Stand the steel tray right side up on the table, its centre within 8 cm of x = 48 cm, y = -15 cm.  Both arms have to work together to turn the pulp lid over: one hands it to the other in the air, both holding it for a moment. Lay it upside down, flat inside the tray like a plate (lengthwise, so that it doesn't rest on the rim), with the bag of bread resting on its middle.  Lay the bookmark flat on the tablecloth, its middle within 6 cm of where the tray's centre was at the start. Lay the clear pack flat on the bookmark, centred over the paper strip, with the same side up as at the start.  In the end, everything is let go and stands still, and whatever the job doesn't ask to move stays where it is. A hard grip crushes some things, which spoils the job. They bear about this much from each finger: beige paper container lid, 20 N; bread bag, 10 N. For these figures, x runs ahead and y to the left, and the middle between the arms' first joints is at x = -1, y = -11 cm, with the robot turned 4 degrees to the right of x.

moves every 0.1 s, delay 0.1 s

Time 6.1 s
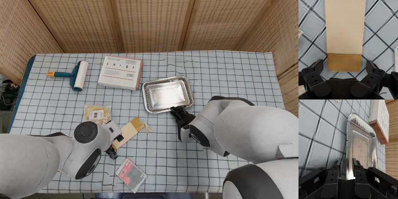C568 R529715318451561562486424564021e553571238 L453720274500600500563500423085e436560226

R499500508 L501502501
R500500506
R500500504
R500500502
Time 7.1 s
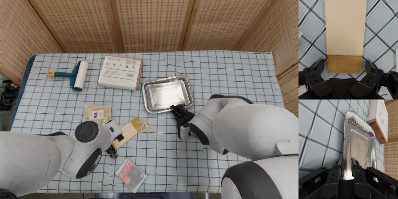C568 R529715320450560562487424563013e553572239 L453721274500600500563500423077e436560227

R500499501500500501492 L500499499500500500484
R500499500500499500493 L500502497499500500492
R500499499500499500493 L500502497499500500493
L500502498499500500493
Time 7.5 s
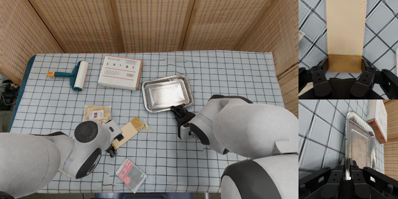C568 R529715321450560563488423563008e553572240 L453720275500600501563500423063e436560226

L500502498
L500502498
L500502498
L500502498
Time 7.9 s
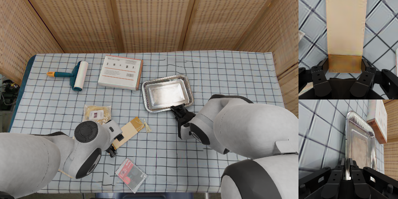C568 R529715321450560562487423563008e553572240 L453720275500600501563500423063e436560226

L500502498
L500502498
L500502498
L500502498
L500502498
L500502498
L500502498
L500502498
R502493493503500501493 L500496498
R503486488507500502493 L500489498
R505471487514500503493 L500472498499496500490
R508457488520501503493 L497456498499492501490
R511446488524502503493 L493439499500488502490
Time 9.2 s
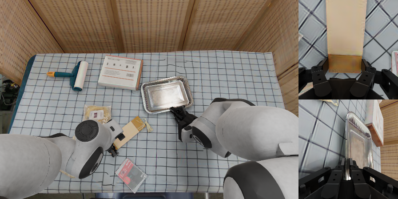C568 R528713319446554565489419558007e554570238 L455718275502600499566498425063e436559223

R513441486525502503494 L490429499501487503490
R513439482525500503494 L489435497502479503490
R514439479525499503494 L489445496502473503490
R515449477519485503494 L491459493501465503490
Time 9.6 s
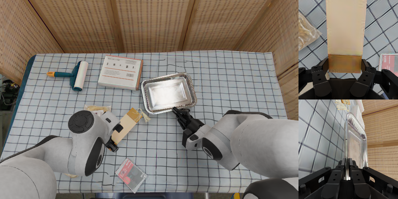C568 R529700314442536573493409540006e557566232 L455703277502600499578498438063e439554205

R515459475513472502494 L493469492500461502490
R516470479509463501494 L493475493500458502490
R517478485506460501494 L493477495500457501490
R510485493505458501494 L493476496500456501490
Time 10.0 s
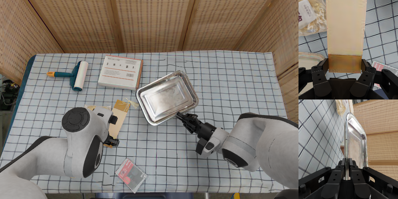C568 R532690304421526556486404525006e563563227 L455695277501600500596499472063e442553193

R502492499503457501494 L494475497500456501490
R492500508502456501494 L495474498500456501490
R485506513501455500494 L496474499500456501490
R479511522501455500494 L496479499500469501490
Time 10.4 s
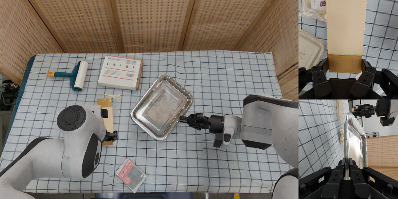C568 R532685298404524516478404515006e567567232 L454690277501600500599499516063e444553187

R474514528501454501494 L496485498500482501490
R468517535501453501494 L497489497499491501490
R466519540501453501494 L497492497499495501490
R469526540501458500494 L498493497499497500490
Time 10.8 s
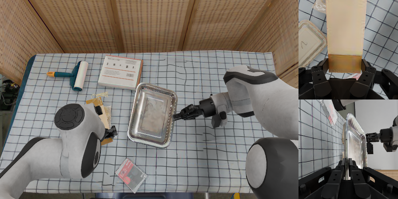C568 R525686301408525471473404504006e565578246 L453687277500600501594499535063e446554183

R473531539501463498494 L498493498
R482539532502476495494 L498493498
R490544526503487493494 L499495499
R496543519504495492494 L499497499
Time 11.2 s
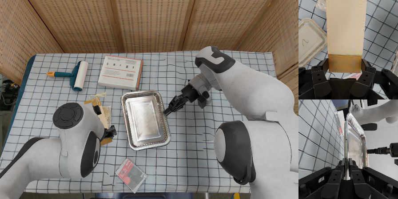C568 R517695307425529441468405494006e560595259 L453686276501600500593500537063e447554182

R499540516505498490494
R499535515507500488494
R497531515508500487494
R494525514508500485494 L500502500
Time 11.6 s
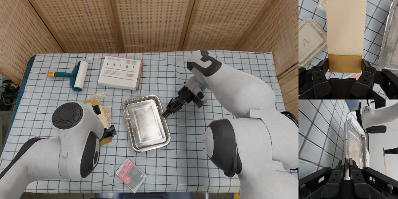C568 R518707308430537439459409491006e557601262 L453685276500600500593500538063e447554180

R493521512508500484494 L500502500
R493518509509500483494 L500502500
R494515507509501483494 L500502500
R496509506508501486494 L500502500
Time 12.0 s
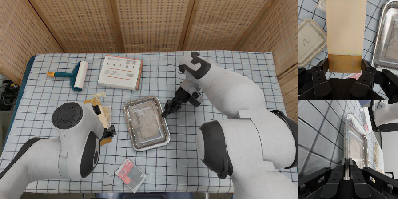C568 R517714310438550440447417486007e553601262 L453685276500600500593500537063e447554180

R497505505506502490493 L500502500
R498503505505502494493 L500502500
R499503506504502496493
R499504506504502497493
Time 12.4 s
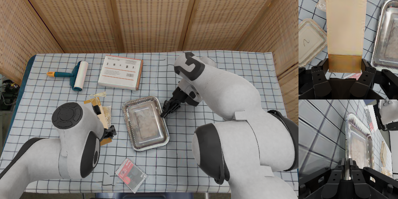C568 R517715310442556441441421484007e550598260 L453685276500600500593500537063e447554180

R499504506504502497493
R498503506504502497493
R498501505503501498493
R498500505
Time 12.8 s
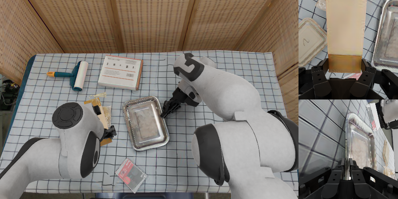C568 R517716311443558442439423483008e549597260 L453685276500600499593500537063e447554181

R498500504
R499500502
hold
hold
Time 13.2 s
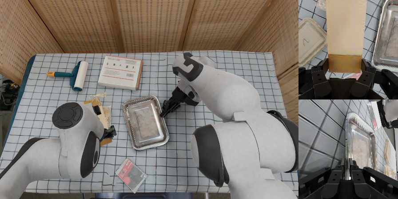C568 R517716311443560443438424482008e549597259 L453685276500600499593500537063e447554181

R499500501500500501515
R499500501500500501515
R499500501500500501514
R499500500500500501506
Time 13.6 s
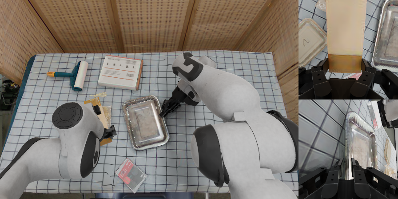C568 R516716312443560444437424482019e549597259 L453685276500600500593500537063e447554181

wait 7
R504496500
R508490501
R518476504
R528461507
R539452498506494499538 L521505511
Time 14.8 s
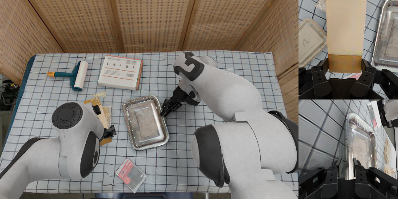C568 R518714312443560444437424482022e549595258 L453685276500600500593500537063e447554181

R546447489512488496538 L543509523
R551452467522478491534 L563513533
R552459448529471488525 L574516540
R551466434535467485516 L578517544
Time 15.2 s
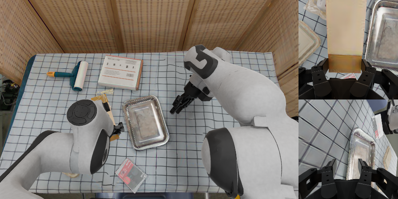C568 R532704312451569447438430465049e552585252 L463687281499600502593500536063e447554188

R549468425537465484507 L578518546498498499490
R548468421539464485500 L578519547497498498490
R548469417539464486500 L579520547497497497490
R548472412538464486500 L580520546497497496490
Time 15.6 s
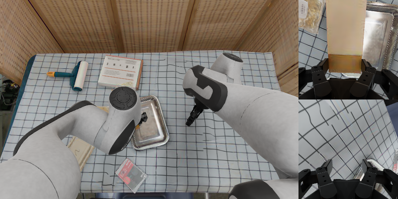C568 R549697299481592466448461424060e553564228 L483691293497600503594502535063e443555210

R547476407537464487500 L580521544497497497490
R528485423526474492500 L578521542496497499490
R510491443515484498500 L576520542497498501490
R500492471509492500500 L575519544497498503490
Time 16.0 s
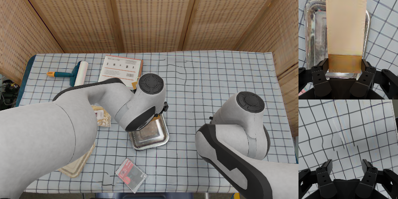C568 R563692279500600493471493404060e562553196 L506696305503600502594497535063e440564233

R500491495507496499500 L574518546498498503490
R503491505505497499500 L570521545499498503490
R505493506504498498500 L566524543500498503490
R504494504503499499500 L548528534500498504490
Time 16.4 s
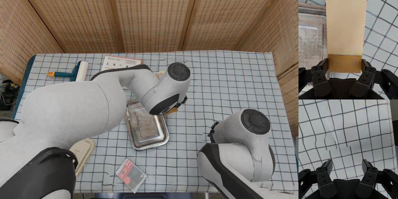C568 R562691274499600498476498403060e565553186 L526701316503600500594497535063e448577248

R503496502 L532530525500497504490
R501497501 L517530517500497504490
L508528512501498503490
L504523509501498503490
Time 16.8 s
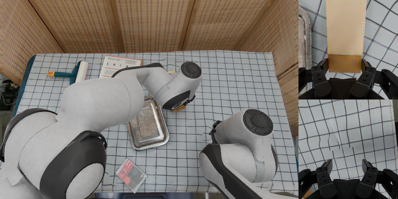C568 R563690275500600500477500403060e565553185 L535711321503600498594498535063e455589256

L504518508502498503490
L506511508503498502490
L508507508503498502490
L508504507503498501490
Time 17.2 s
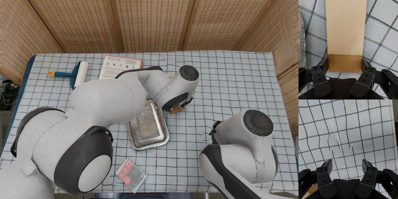C568 R563690275500600500477500403060e565553184 L534719322501600497593500536063e457593259

L508504506503499501490
L507503505503499501490
L506501505503499501490
L506500505503499501490
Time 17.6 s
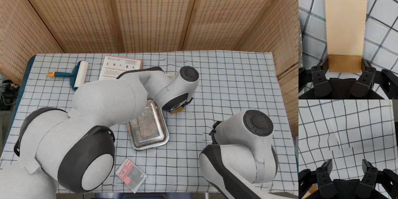C568 R563690275500600500477500403060e565553184 L535720322501600497593500536063e458594259

L506500505503499501490
L506500505503499501490
L506500505503499501490
L506500504502498501490
L506500504
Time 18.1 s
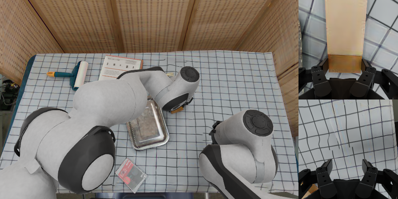C568 R563690275500600500477500403060e565553184 L535720323501600498593500536063e458595259

L505500504
L504500503
L502500502
L499500500
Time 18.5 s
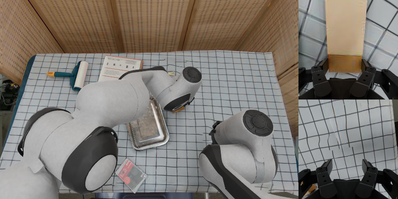C568 R563690275500600500477500403060e565553184 L537720324500600500593500537063e459595259

L498500499
L497500498
L497500498
L497500498
L497500498
L497500498
L497500498
L497500498
L497500498
L497500498
L497500498
L497500498500501501522
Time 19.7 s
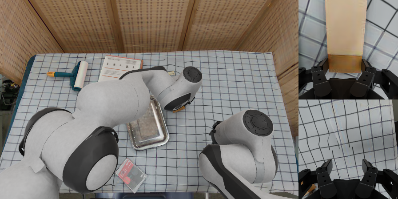C568 R563690275500600500476500403060e565553184 L537720324501600500593499537063e459596259

L497500498500501501522
L497500498500501501521
L501498500500500499513
L503496500
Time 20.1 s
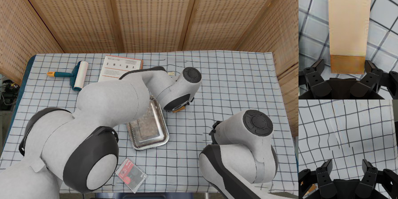C568 R563690275500600500476500403060e565553184 L536721323499600499593501537083e459596259

L503495501
L503495501
L503495501
L503495501
L503495501
L502497501
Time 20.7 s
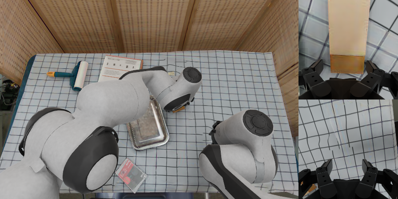C568 R563690275500600500476500403060e565553184 L536721324499600499593501537085e459596259

hold
hold
hold
L499490498
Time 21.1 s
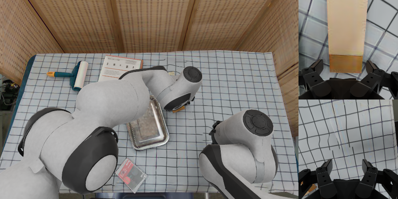C568 R563690275500600500476500403060e565553184 L536720324500600500593500537085e459595259

L499480497
L482464489
L463451480
L440451470500509502500
